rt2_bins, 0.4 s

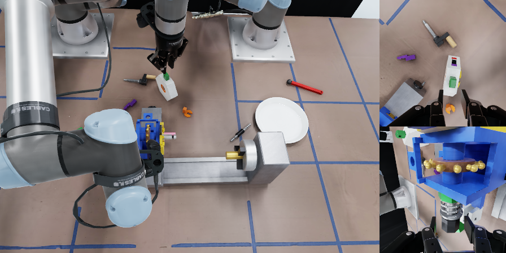R 537 -143 135, -74 -28 -62, 64 2 -77, 47. L 300 -9 157, -8 -6 -99, -67 74 1, 28. Camera 869 17 792, -49 6 -87, 2 100 5

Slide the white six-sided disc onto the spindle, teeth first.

0 128 128 128 128 128 128 233 126 127 125 131 124 119 174
